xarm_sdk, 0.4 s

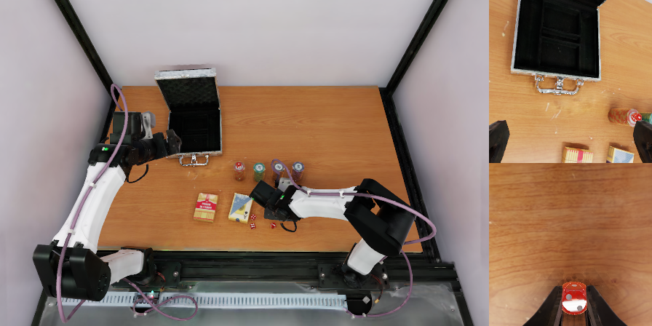R 211 -102 16, 38 -4 -92, -10 -99 0, 14. L 324 248 222, 62 -24 -75, 9 -92 37, 89. Camera -172 -6 965, 51 2 -86, 1 -100 -2
right.set_servo_cartesian([210.5, -102.4, 15.9, 179.7, -22.8, -5.8])
right.set_gripper_position(138)
left.set_servo_cartesian([324.1, 248.4, 222.1, 153.5, -33.4, 20.8])
left.set_gripper_position(850)

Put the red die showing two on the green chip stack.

right.set_servo_cartesian([230.5, -91.5, 70.3, 179.4, -22.2, -5.5])
right.set_gripper_position(0)
left.set_servo_cartesian([324.3, 248.3, 222.4, 153.4, -33.5, 20.8])
